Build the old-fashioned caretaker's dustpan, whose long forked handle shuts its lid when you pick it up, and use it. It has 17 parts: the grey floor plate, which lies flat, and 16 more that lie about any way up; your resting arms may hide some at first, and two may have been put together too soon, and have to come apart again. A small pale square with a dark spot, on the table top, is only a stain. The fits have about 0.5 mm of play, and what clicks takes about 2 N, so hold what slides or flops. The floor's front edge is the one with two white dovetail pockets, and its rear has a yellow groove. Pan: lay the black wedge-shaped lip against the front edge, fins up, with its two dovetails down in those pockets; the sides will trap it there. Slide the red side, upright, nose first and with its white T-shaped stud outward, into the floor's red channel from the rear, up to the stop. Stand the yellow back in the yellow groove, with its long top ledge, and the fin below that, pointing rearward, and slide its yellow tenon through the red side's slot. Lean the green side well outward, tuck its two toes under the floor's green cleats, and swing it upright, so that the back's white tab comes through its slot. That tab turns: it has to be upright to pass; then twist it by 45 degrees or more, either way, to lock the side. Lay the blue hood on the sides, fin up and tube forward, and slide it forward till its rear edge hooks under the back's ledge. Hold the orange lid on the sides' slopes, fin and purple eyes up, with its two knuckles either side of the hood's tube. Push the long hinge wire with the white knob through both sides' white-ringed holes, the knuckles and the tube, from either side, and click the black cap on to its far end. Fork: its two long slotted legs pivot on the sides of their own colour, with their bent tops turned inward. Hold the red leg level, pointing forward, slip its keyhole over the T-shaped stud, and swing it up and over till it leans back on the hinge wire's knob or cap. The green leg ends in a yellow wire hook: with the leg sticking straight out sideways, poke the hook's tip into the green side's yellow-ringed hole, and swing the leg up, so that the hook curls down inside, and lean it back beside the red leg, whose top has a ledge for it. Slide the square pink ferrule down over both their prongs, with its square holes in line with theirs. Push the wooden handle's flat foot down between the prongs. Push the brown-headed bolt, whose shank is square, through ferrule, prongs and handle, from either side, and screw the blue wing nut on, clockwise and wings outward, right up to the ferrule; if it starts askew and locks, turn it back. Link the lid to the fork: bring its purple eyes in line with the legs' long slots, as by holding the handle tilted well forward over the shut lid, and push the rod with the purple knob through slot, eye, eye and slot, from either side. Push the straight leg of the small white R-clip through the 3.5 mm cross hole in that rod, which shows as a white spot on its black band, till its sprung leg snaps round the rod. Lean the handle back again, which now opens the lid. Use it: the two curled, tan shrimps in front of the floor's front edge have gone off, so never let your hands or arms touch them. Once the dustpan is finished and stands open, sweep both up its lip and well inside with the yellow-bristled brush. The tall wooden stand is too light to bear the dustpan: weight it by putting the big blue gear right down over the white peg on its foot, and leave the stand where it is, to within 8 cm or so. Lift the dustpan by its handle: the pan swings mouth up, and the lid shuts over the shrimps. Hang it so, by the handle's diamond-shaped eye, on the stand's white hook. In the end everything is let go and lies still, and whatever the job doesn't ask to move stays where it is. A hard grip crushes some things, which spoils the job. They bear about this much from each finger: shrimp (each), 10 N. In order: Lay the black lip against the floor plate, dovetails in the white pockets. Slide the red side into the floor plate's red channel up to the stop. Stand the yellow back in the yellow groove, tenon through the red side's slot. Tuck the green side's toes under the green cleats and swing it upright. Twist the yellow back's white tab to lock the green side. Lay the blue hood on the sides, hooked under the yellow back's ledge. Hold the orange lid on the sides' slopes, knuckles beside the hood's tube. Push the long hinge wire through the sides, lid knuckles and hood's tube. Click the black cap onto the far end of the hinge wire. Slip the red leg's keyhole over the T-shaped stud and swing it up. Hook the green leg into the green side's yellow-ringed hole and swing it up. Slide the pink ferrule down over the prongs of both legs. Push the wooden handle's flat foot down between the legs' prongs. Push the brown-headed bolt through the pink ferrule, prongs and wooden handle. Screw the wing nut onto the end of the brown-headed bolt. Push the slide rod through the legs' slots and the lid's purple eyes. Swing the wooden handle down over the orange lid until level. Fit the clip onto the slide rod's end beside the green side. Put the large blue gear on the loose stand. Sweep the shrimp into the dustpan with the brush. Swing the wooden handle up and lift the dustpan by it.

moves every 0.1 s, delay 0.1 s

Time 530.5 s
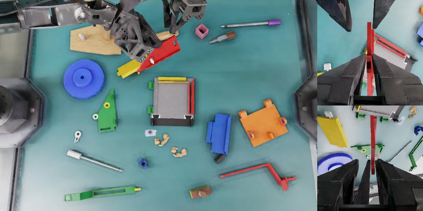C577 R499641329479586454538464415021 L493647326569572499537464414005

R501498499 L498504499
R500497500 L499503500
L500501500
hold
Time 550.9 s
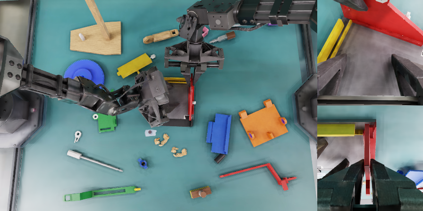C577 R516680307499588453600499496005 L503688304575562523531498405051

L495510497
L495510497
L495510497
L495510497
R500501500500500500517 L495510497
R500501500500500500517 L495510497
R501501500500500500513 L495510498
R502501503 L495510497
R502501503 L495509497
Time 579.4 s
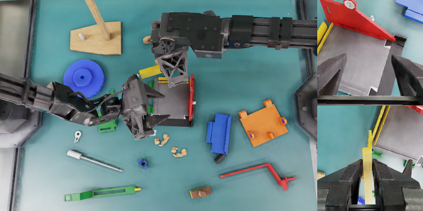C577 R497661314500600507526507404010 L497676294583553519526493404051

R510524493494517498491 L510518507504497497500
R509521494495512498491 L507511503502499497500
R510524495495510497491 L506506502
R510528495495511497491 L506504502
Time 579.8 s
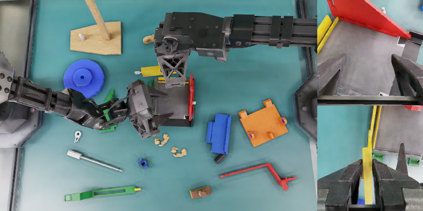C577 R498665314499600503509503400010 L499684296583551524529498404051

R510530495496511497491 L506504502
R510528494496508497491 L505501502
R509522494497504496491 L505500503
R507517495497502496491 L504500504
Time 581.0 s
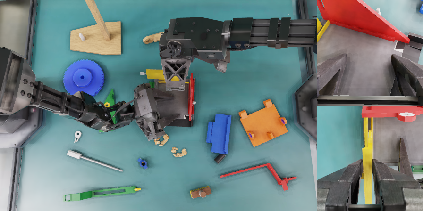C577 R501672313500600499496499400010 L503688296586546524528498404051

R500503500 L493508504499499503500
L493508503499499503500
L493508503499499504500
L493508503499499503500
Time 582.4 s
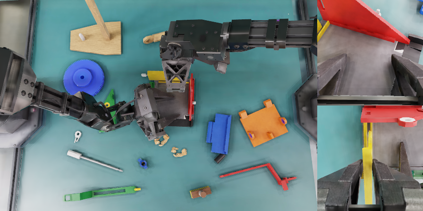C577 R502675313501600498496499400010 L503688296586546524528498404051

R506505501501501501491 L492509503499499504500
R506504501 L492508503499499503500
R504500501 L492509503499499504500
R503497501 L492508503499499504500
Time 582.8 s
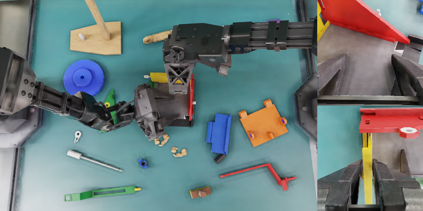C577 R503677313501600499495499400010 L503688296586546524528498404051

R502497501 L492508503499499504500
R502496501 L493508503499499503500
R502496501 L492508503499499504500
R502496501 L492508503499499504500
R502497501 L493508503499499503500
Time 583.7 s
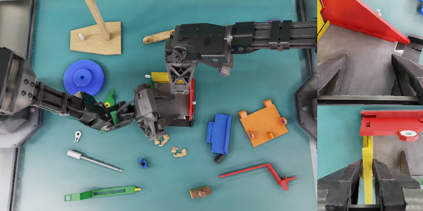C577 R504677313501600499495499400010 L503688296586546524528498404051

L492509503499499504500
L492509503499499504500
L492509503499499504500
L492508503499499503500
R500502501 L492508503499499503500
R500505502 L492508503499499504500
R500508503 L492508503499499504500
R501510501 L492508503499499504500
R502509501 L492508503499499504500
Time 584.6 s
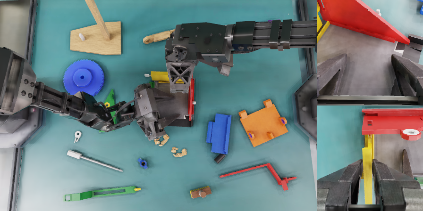C577 R504677313499600499495499400010 L503688296586546524528498404051

R502508501 L492509503499499504500
R502507501 L492509503499499504500
R503507501 L492509503499499504500
R503507501 L492508503499499503500
R503507501 L492508503499499503500
R502506501 L492508503499499504500
R502506501 L492508503499499504500
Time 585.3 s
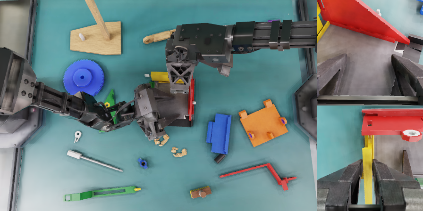C577 R504678313499600499495499400010 L503688296586546524528498404051

R501504501 L492508503499499503500
R501502501 L492508502499500504500
L492508503499499504500
L492508503499499504500
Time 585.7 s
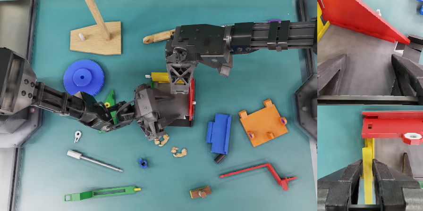C577 R504679313500600499495499400010 L503688296586546524528498404051

L492509503499499504500
L492509503499499504500
L492508503499499504500
R502500501 L492508503499499504500
R505501500 L492508503499499504500
R508501500 L492509503499499504500
R509500500 L492509503499499504500
R510500500 L492509503499499504500
R511500500 L492508503499499503500
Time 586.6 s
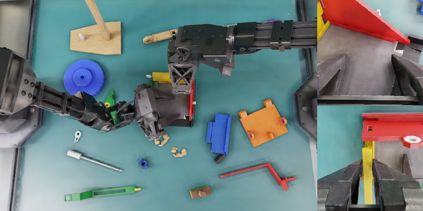C577 R505679313499600499495499400010 L503688296586546524528498404051

R509500501 L492508503499499504500
R506500501 L492508502499500503500
R504500501 L492508503499499503500
R504500501 L492508503499499504500
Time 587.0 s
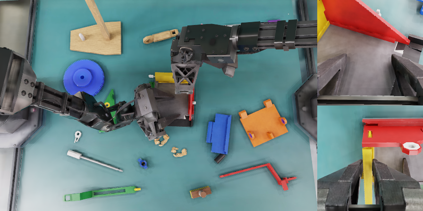C577 R507679313499600499495499400010 L503688296586545524528498404051

R504500501 L492508503499499504500
R504500501 L492508503499499504500
R504500501 L491509503499499504500
R503500501 L491509503499499504500
L491509503499499504500
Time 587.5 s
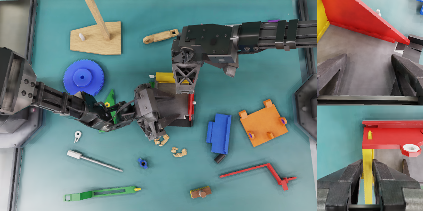C577 R507679313499600499495499400010 L503688296586546524528498404051

L491509503499499504500
L491509503499499504500
L491509503499499504500
L491509503499499504500
R501500501500500500517 L491509503499499504500
R501500501500500500517 L491509503499499504500
R500499500500500500513 L491509503499499504500
R495497494 L491509503499499504500
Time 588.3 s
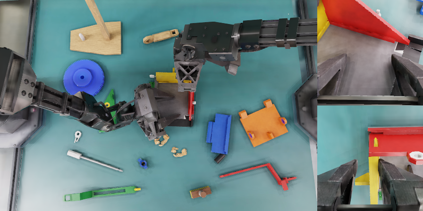C577 R509680315501600499493499400025 L503688296586546524528498404051

R495497494 L491509503499499504500
R494497494 L491509503499499504500
R494497495 L491509503499499504500
R495489496 L491509503499499504500
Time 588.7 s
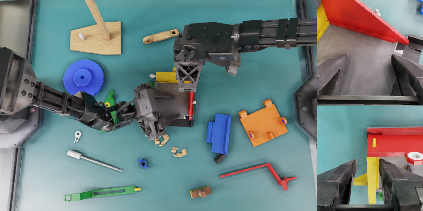C577 R509680314501600499494499400026 L503688296586546524528498404051

R496481499 L491509503499499504500
R497474500 L491509503499499504500
R497469500 L491509503499499504500
R497477500 L491509503499499504500
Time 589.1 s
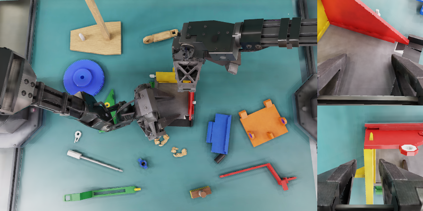C577 R509675314502600499495499400026 L503688296586546524528498404051

R497486500 L491509503499499504500
R497492500 L491509503499499504500
R497493500 L491509503499499504500
R498494500 L491509503499499504500
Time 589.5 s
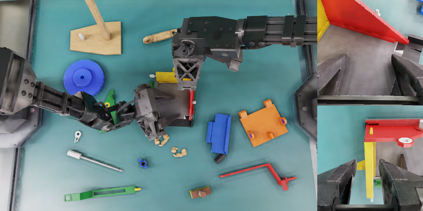C577 R508672314502600499495499400026 L503688296586546524528498404051

R497494500 L491509503499499504500
R498495500 L491509503499499504500
R499497500 L491509503499499504500
L491509503499499504500
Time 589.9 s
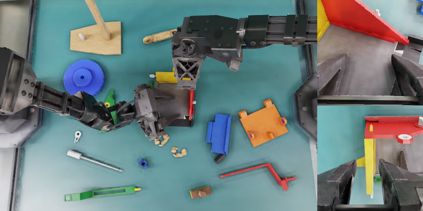C577 R508671314501600499495499400026 L503688296586546524528498404051

L491509503499499504500
L491509503499499504500
L491509503499499504500
L491509503499499504500
L491509503499499504500
L491498501499500503500
L492487499500500501500
L493476494498502501500
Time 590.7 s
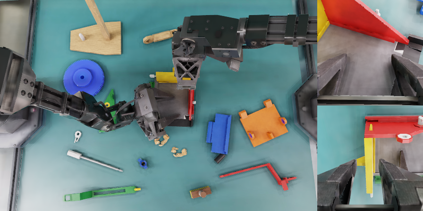C577 R508671314500600499495499400026 L503688296585547524528498404051

L495465489496504501500
L496457482492509503500
L493456477489512506500
L493467484493509504500
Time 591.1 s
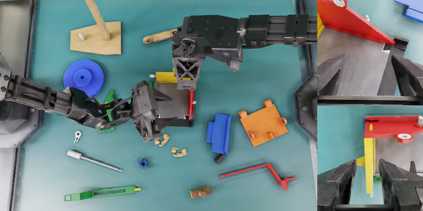C577 R508671314500600499495499400026 L501680291583553515522492403051

L488468489494508505500
L484465488494509507500
L485466490495508506500
R492499497500499503500 L480467493496508507500
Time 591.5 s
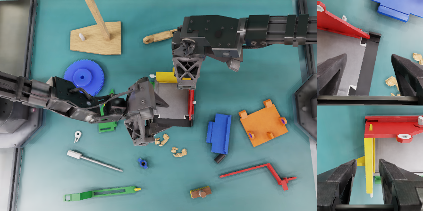C577 R508671314500600499495499400026 L497670284578563499511484402051

R485498493500498505500 L475466494497509507500
R480498490500498506500 L473463495497509508500
R475499487500497507500 L468466499499508508500
R470501484499496508500 L466468502502507508500
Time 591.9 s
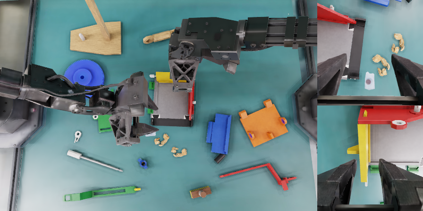C577 R503669311494600500497500400026 L490662282571570489503481402051

R467504483499496508500 L464469504502506509500
R477505488499497505500 L474478503502504506500
R477507487500497506500 L474480506502502505500
R474509485500497507500 L470478508503502506500
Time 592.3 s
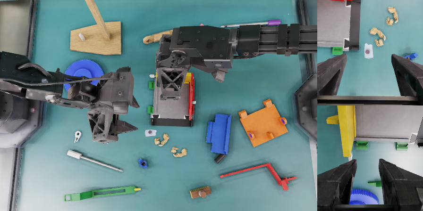C577 R493667306484599499501499400026 L479655282561578485497483401051

R468509480499496509500 L464475510503502507500
R477508485499497506500 L475482508502501505500
R478510485499497506500 L474484509502500505500
R474512484499497507500 L469483510504500506500
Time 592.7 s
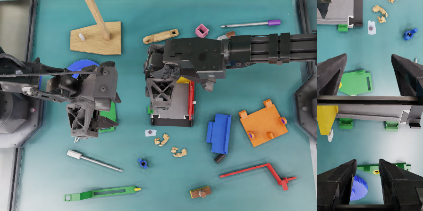C577 R484668300473596497505499400026 L467649284552584486496486401051

R470513479499496509500 L463480513504500507500
R479511484499497506500 L474485510503500505500
R480513484499497506500 L474486511503499505500
R478514483499497507500 L472486511504498505500
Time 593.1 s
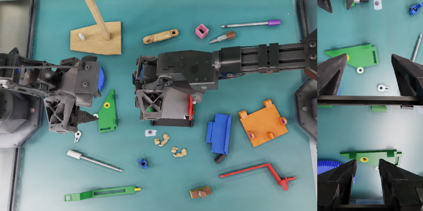C577 R476670294465594495508498400026 L457645286545589489496489401051

R476515482499497508500 L471484512504497505500
R480514483499497507500 L474487511503498504500
R484513486500498505500 L479489510503498503500
R487512491500499504500 L483491508502498502500
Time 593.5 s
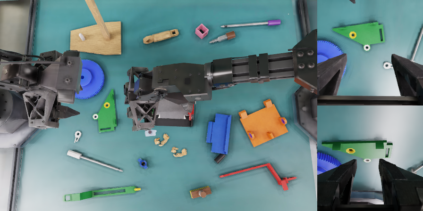C577 R469673287456590493512498401026 L447641290538592494498494400051

R489510492500499503500 L486492507502498502500
R492510494499500502500 L489493506
R493509495499500502500 L491494506501498501500
R494509497 L492495505501498501500
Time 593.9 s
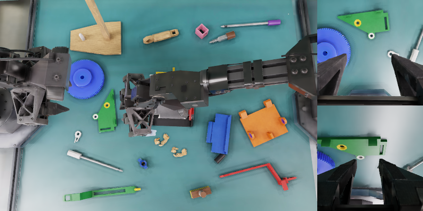C577 R466675285454588492513498401026 L443640291536593495499495400051

R494508497500500502500 L493495505
R494509496 L493494504501498501500
R495508496500499502500 L494495504
R497508498 L497496503
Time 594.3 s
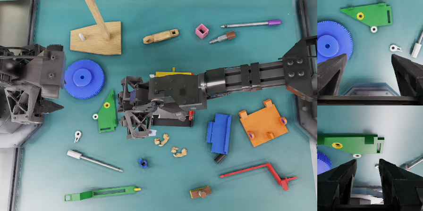C577 R465676283451587492514499401026 L440639292533594497500497400051

R498506500 L500496502
R500507501 L501497502
R500507501 L501496502
R500505501 L501497502
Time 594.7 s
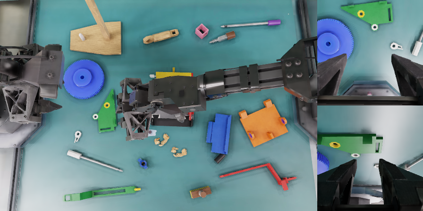C577 R464676282451587492514499401026 L439639292533594497500497400051

R500503501 L501497502
L501498501
hold
hold
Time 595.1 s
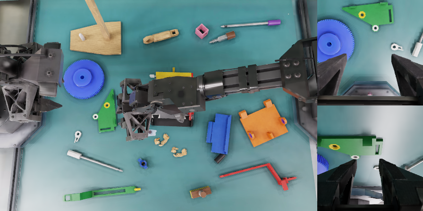C577 R464677282451587492514499401026 L439638293534594497501497400051

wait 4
R497508501
R493515500
R493512499
R491507500
R490506500
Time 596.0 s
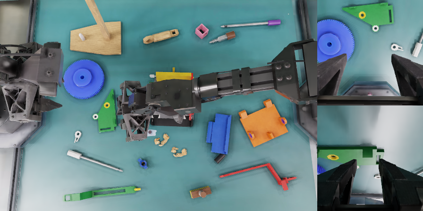C577 R463682283452587492514499401026 L439638293534594497501497400051

R491505500
R492504500500501502500
R492503499
R493502499
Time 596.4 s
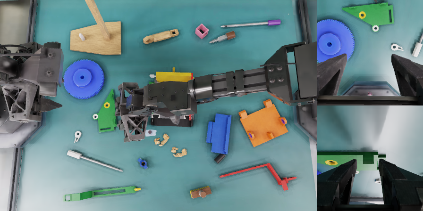C577 R461686283452587492514499401026 L439638293534594497501497400051

R493502499
R492502499
R493501498
R494499498
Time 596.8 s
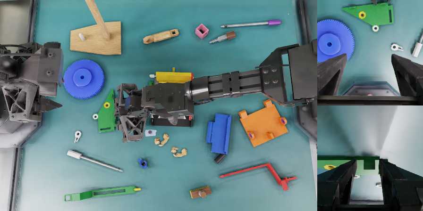C577 R460688283452587492514499401026 L439638293534594497501497400051

R496496498
R496496498
R497495498
R497495498
